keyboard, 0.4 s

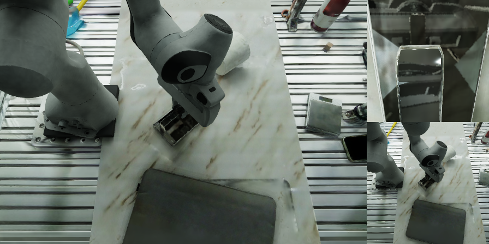R -15 636 298, -30 91 -27, 68 1 -74, 17. Camera 709, -1 92 38, 100 1 0

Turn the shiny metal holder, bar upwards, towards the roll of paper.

> f3 q4 x4
